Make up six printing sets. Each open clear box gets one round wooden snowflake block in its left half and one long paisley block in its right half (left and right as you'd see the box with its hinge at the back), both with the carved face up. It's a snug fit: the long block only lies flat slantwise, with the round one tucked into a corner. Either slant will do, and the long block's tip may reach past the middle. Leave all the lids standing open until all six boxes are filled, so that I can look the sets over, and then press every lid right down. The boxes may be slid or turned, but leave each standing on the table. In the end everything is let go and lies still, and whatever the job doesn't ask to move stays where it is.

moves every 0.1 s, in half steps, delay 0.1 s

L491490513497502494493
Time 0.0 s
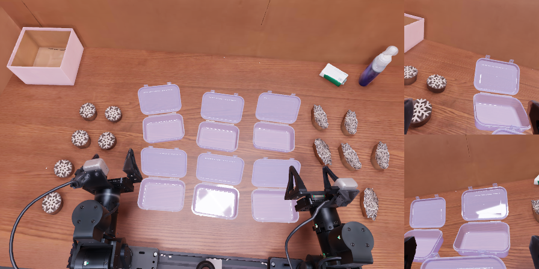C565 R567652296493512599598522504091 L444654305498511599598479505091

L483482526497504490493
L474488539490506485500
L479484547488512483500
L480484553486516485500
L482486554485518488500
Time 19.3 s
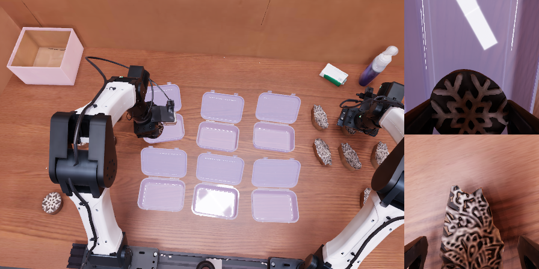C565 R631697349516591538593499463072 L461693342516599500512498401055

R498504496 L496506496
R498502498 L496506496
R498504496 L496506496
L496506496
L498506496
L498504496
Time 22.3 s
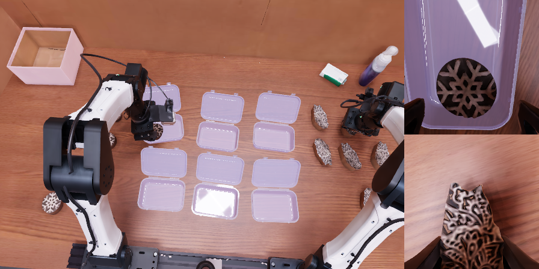C565 R629694347515592536593500463043 L460687339514599500511499401080

R450392500515488494490 L451420530520496502500
R453424497512488497490 L461432529518498502500
R445446492510486497490 L459438525518498502500
R441452491510484497490 L454442521516498502500
R426448488512482497490 L442446517516496502500
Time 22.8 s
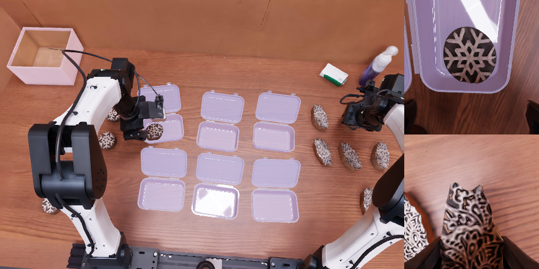C565 R621683346514591539595499468043 L453682339514599502513500401086

R421440493516480496490 L437448515516496502500
R420442491516482496490 L439452513514498502500
R422450489514484498490 L441456511512498503500
R422458489512484499490 L439458515515498504500
R422460489512484497490 L438458521517498504500
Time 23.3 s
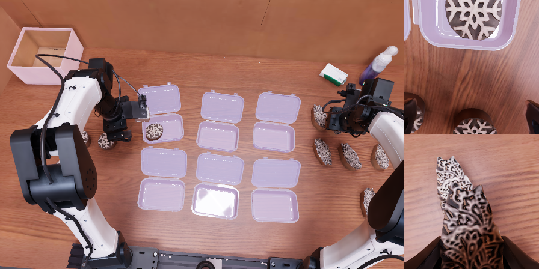C565 R605680342510590542598499479043 L441680338513599502517500401086

R418460491512484499490 L436464519515498504500
R419460493512484499490 L436472517511498505500
R419462495512486499490 L437472515511498505500
R421464495512486499490 L437474513509498505500
R419464497512486499490 L437478511508498503500
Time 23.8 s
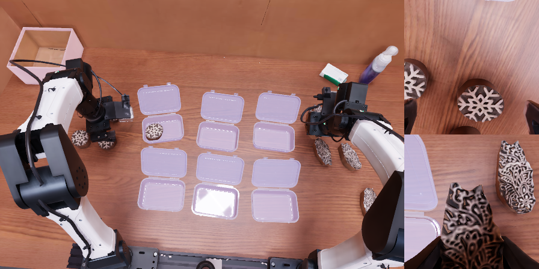C565 R587679339504590544600499492043 L429679337511599504520502402086

R421464499512488499490 L435480511509498505500
R422464501512488499490 L435484509506498503500
R424464501510488499490 L435486509506498503500
R424462505510488499490 L435486511507498505500
R422462509510488499490 L437486509507498505500
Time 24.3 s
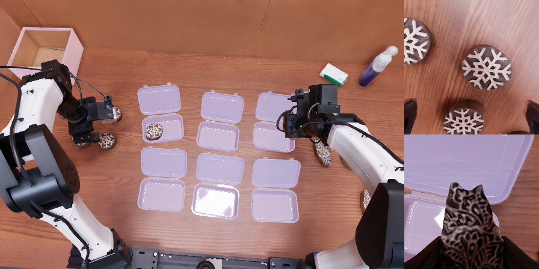C565 R569678338498590544600500505043 L417678336510599505523503403086

R423466511508488499490 L439488509505498506500
R423470513508488501490 L439490509504498504500
R422466521510488501490 L437494513507498505500
R420464525510488501490 L437496515509498507500
R419466527510488501490 L441500515509498507500
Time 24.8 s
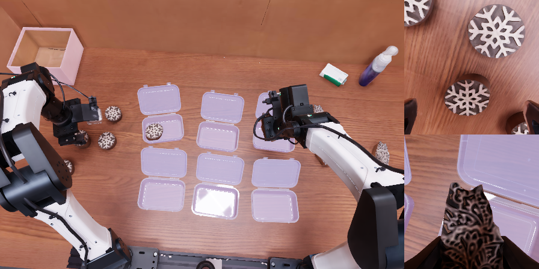C565 R552678337493590543598500518043 L407679335509599505525503403086

R419468527510488501490 L445504514507498505500
R419466527510488501490 L461516508504498504500
R418466525510488503490 L474526501502498502500
R418466525510488503490 L490518503
R418466525510488503490 L502514500
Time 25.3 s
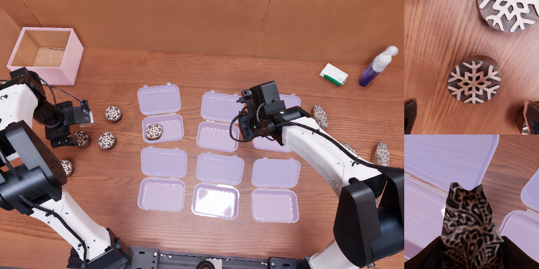C565 R534677338487590542595499530043 L400683335507600507526505404086

R416468526510488503490 L500506504
R414466526508488503490 L500504504
R414466524508486503490 L498504504
R412466526510484503490 L498504504
R410466522509482505490 L498504504
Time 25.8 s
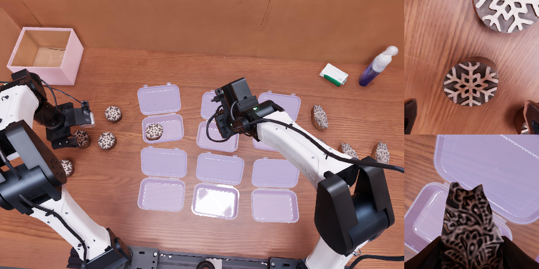C565 R517677340482590541591500541043 L400683335507600506526504404086

R407468519509480505490 L498504504
R434468518509486505490 L496504504
R433468516509486505490 L498502502
R428466518507486505490
R412466520509482505490
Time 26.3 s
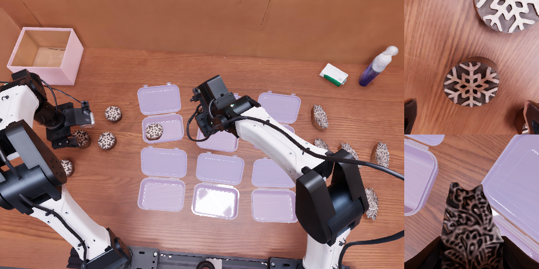C565 R503676341478589539587499550043 L400684335507600506526504404086

R405468517509480507490
R407470517509480507490
R411472516507480507490
R417478515507482507490
R425482513507484507490
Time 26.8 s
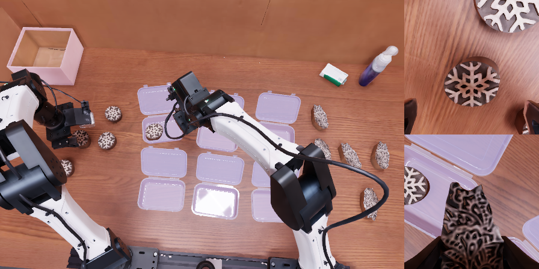C565 R487676343474589537581499559043 L400684335507600507526505404086

R441482509507486507490
R451484510507488507490
R459484513507490507490
R463484514507492509490
R469484512507494509490
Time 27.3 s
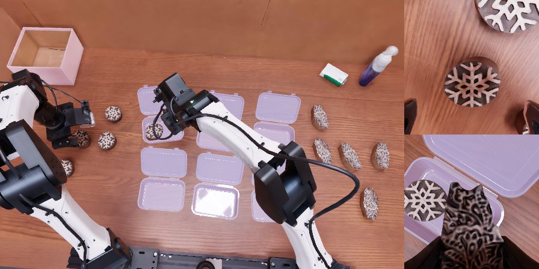C565 R479679344471589536577499564043 L400684335507600507527504404086

R477482509507496507490
R483482506505498506490
R489486505504500504490
R492490505504502502490
R492490505
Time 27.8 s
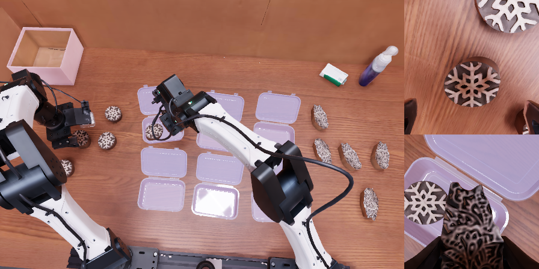C565 R478681344471589536576499565043 L400684335507600507527504404086

R492488505
R492488505
R492488505
R492488505
R492488505
R492488505
R495490507
R497490506
R497490506
R497490506
R497490506
R497490506
R497490506
R496490504
R497490506
R496490504
R496490504
R496490504
R496490504
R496490504
R496490504
R496490504
R496490504
R498492504
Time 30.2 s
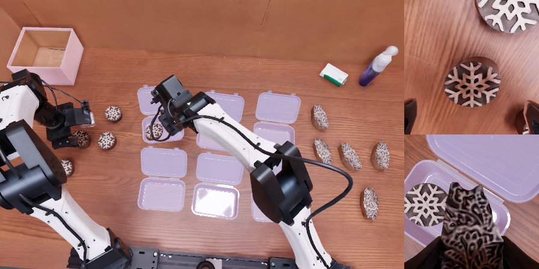C565 R477680344471588537577499564043 L400684335507600507527504404086

R498496502
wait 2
R492510499498496502490 L498512502498500500500
R485522496494492505490 L496522504
R483540494492490505490 L498532504496500498500
R485552490490490503490 L500536500494500497500
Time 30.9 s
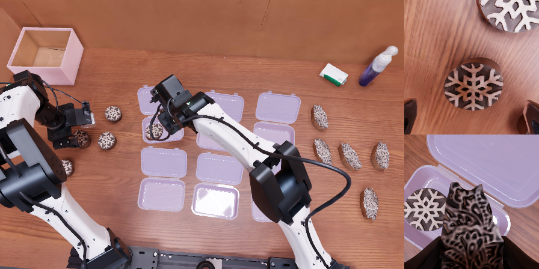C565 R476681345469588537576499565043 L400686336507600506527504404086

R489556489488492501490 L500532500496500496500
R494552487490492499490 L498526502498500498500
R495544491492494499490 L500518502498500498500
R497532492494494499490 L502512500
R497528492494496499490 L502510500
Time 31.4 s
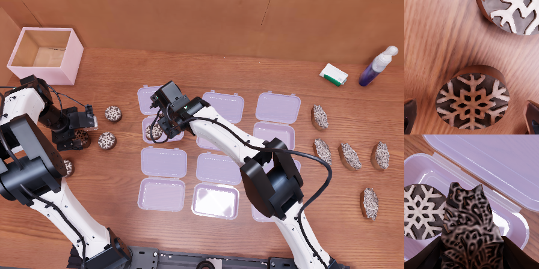C565 R474690345469589534576501565043 L400692336509600503527500404086

R497526494494496501490 L500508500498500498500
R498522496 L500508500
R496520496 L502510500
R498522496496498500490 L500506502
R499522494 L500504502
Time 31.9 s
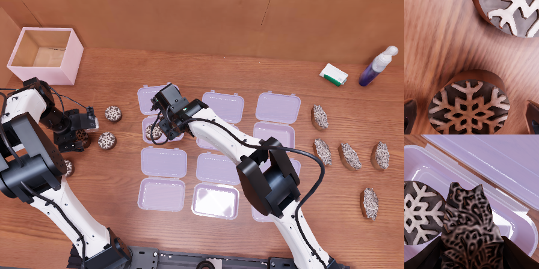C565 R474693345470589533576501565043 L400695335510599501527498404086

R501520494
R499512494
R499506494
R499506494
R499506494
R499506494
R499506494
R499506494
R499506494
R499506494
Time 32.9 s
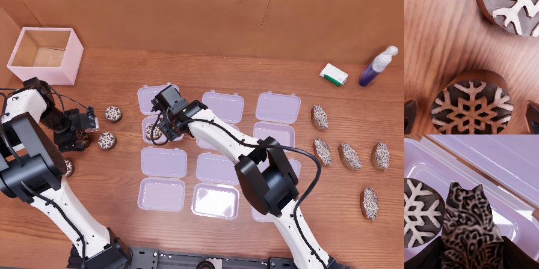C565 R474695345470590532576502566043 L400695336510600502527499404086

R502506496
R502506496
R502506498
R504506498
R504506498
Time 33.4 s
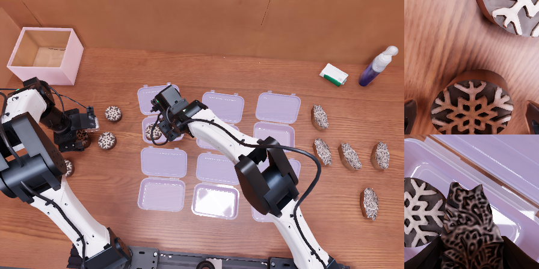C565 R474695344469590531575503566043 L400695335510600501527499404086

R504506498
R504506498
R504506498
R504506498
R504506498
R504506498
R504506498
R504506498
R504506498
R504506498
R504504498500500498514 L500500500500500498460
R504506498500500498508 L500500500500500498460
R502504500500500498506 L500500500500500498460
R504504498 L500498502500500500460
R504504500 L502498502500500500460
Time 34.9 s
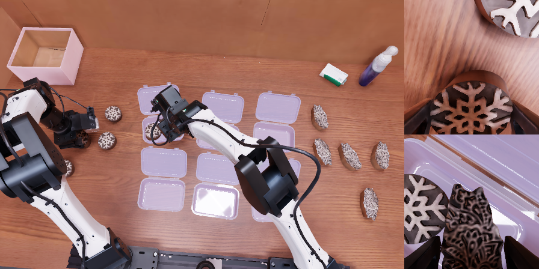C565 R474695344469590531575503566050 L400695335510600501527499404060

R504504500 L500498502500500500460
R504504500
R504504500
R504504500
R504474500502500502500
R502444500504500504500
R502430500507500505500
R509400507509502507500 L498468504506500503490
R514370517513504511500 L497436506511498505490
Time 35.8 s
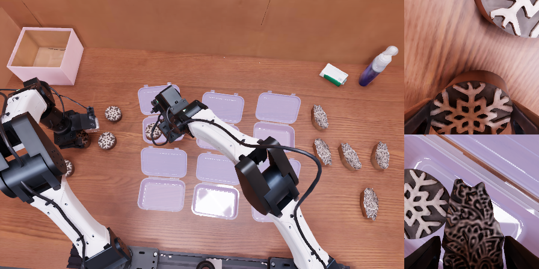C565 R475695343470591530575503566050 L400695335510600501527499404060

R538376518513508507522 L499408510515498508490
R558392518511512505522 L500380518521500510490
R556420516508512503510 L495390527523500511490
R568442512504512500500 L523406522519504508490
R576452510504510498500 L553426506510506501490
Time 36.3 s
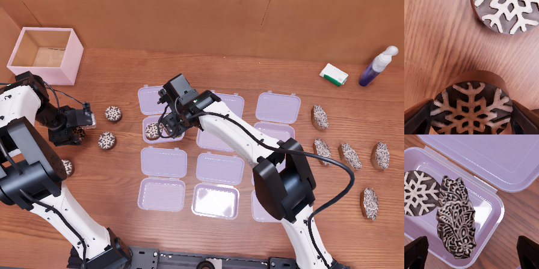C565 R482683344471590532578503563071 L400686335509600504527501404060

R584446511506512499500 L575434506510508499490
R585436519508514503500 L582438509512508501490
R585434523510514503500 L581448507512508501490
R585438519508514503500 L581454507512508501490
R584448509504514502500 L583460505512506499490
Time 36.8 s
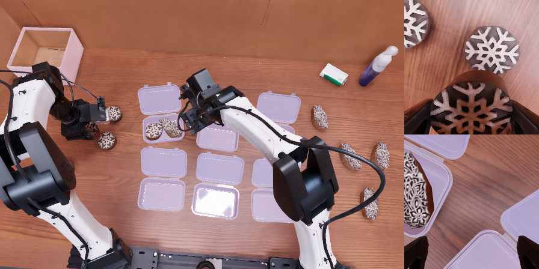C565 R498682346476592532583502556071 L415679336510599505520503402060

R585454502502512502500 L583460505512506499490
R585456501502512502500 L583462505512506499490
R583456501502512504500 L585464502512506499490
R581456503502512504500 L585466501510506499490
R581456503502512502500 L585466501510506497490
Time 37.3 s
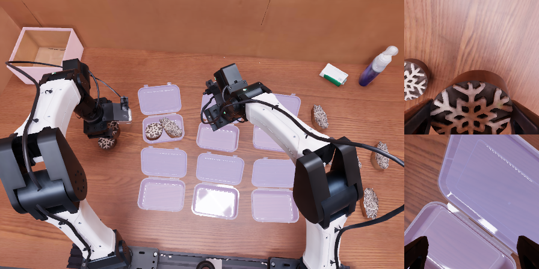C565 R516680347481593531588502548071 L432678336512599505513504401060

R581456503502512502500 L583466501510504497490
R581458503502512502500 L583468501512504497490
R583458503504512502500 L585462506514504496490
R583458503504512502500 L586456510514506496490
R581450507506512501500 L584466511512506497490
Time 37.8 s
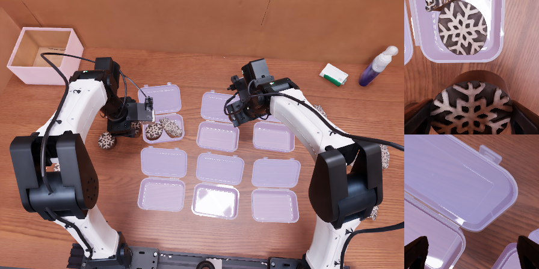C565 R534679348486594530592502539071 L449677337513599505507504400060

R578442515508512501500 L584474513510506497490
R578448515506512501500 L584472513510504497490
R578452517506512501500 L584470513510504497490
R579456521508512501500 L582472513508504499490
R579462523506512501500 L580474511506504499490
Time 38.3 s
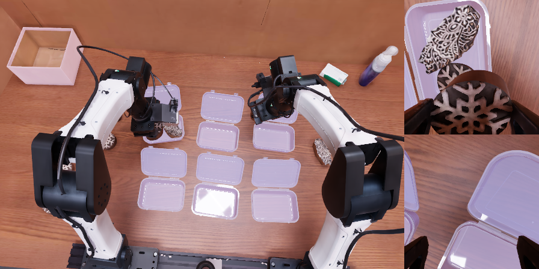C565 R551679348491596527596501529071 L466676336514599505500505400060

R581464521506512499500 L578480509506504499490
R581464523506512499500 L576480512506504501490
R581468521504512500500 L578480511506504501490
R583474519502512500500 L580478513508506501490
R583476519502512500500 L578480511508504499490
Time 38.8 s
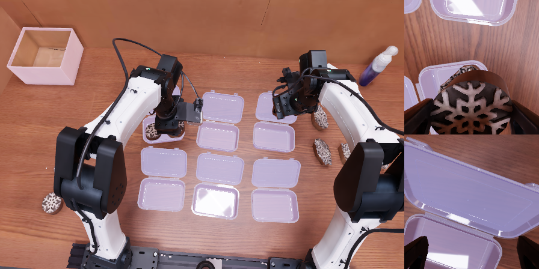C565 R569676350494596526598501519071 L483675337516599505494506400060

R585476519502512498500 L578480509506504499490
R587476518504512496500 L574482510506504499490
R589476518503512494500 L574484510506504499490
R562478515504508496500 L549484511506502499490
R562482515504508496500 L550488512508502499490
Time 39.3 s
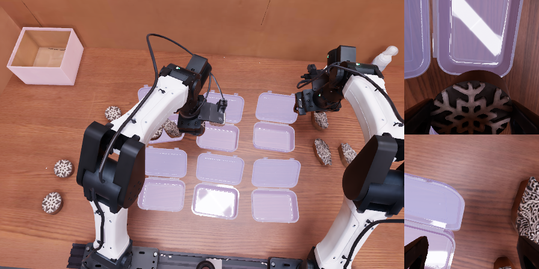C565 R586676351498597523600500510071 L499675337517599504488506401060

R570486514502510496500 L556490518510504497490
R576494516501512494500 L551510508508504499490
R582502515501512494500 L540526499504504502490
R565516509502510496500 L518518498
R547522507502506496500 L504510498
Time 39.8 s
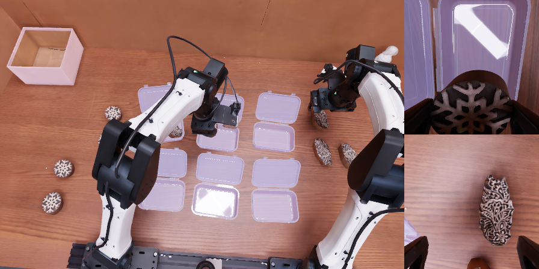C565 R598678352499598521600500503071 L508678337518598504485507401060

R535522506502504496500
R524518501
R518522500
R518522498
R515524494
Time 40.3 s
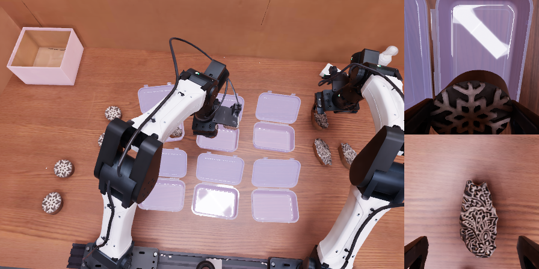C565 R603683354500598522600499501071 L508680337517598504485507401060

R513524492 L502494500
R511520493 L502492500
R506514495498504498500 L502492502
R500508496 L500492502
R498506498 L500492502
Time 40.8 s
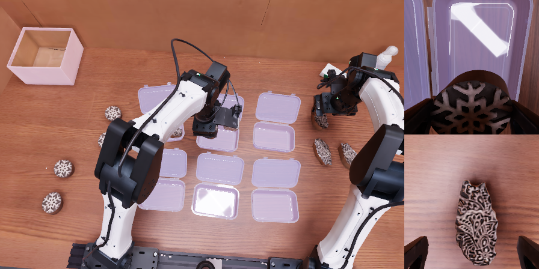C565 R603686354500598522600499501071 L508680337516599504485507401060

R502504498 L502492502
R506504495498506498500 L500492502
R506504497498506498500 L500492502
R504504498 L502492502
R504504498 L502492502
R506500497 L500492502
R504500498 L502492502
R504500498 L502492502
R504500498 L500492502
R504500498 L502492502
R504500498 L502492502
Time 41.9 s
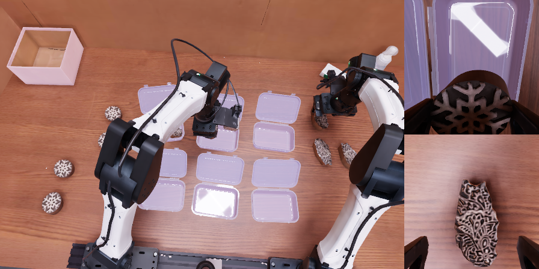C565 R603687354500598521600499500071 L508680337516599504485507401060

R504500498 L502492502
L500492502
L502492502
L502492502
L500492502
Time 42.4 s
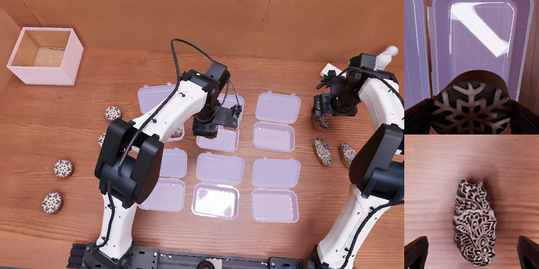C565 R604687354501598521600499499071 L508680337516599504485507401060

L502492502
L500492502
L500492502
L502492502
L502492502
L500492502
L500492502
L500492502
L502492502
R504508502500500498500 L501504494496502500490
R508518501498502496500 L501514488492506501490
R508530499496502496500 L501530490490506501490
R504542498492502499500 L503546492488506501490
R502538496492500501500 L503542492490506501490
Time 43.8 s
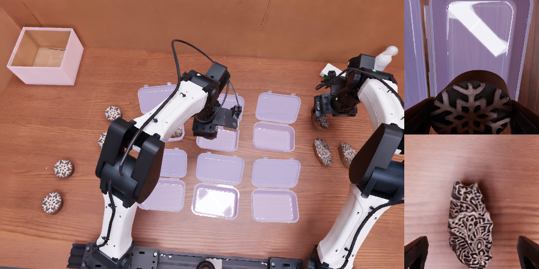C565 R605688354503598520600497498071 L507682337515599503485505401060

R500534496494500501500 L503538494492506501490
R500524500 L504532496494506499490
R500522500496500500500 L504534496492506499490
R500524498 L503534494492504501490
R500524498 L499528494494504503490
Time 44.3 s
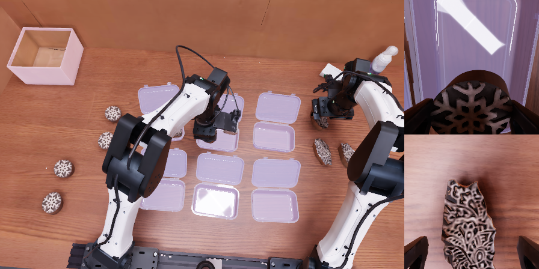C565 R605693353503598518600497498071 L507688336513599499484501401060

R498518500496500502500 L498522498496504502490
R498516500 L494522499496502504490
R496518502 L490524499497502506490
R496516502498498502500 L488524499497502508490
R496514502 L492518499499502506490
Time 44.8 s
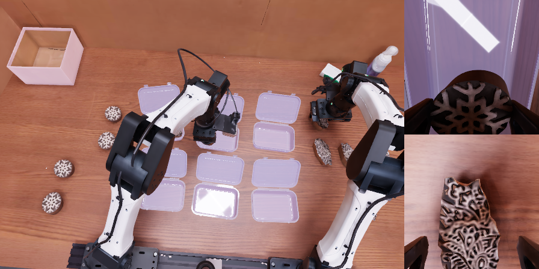C565 R605696353503599516600498498071 L507691336511599498484499401060

R496510502 L494512499
R496510502 L496510498
R496510502 L498508498
R496508502 L498508498
R496510502 L498510498
R498508502 L498508498
R496508502 L498508498
R496510502 L498508498
R498510502 L498510498
R496510502 L498508498
R496508502 L498508498
R496508502 L498508498
R498508502 L498508498
R498508502 L498508498
R496508502 L498508498
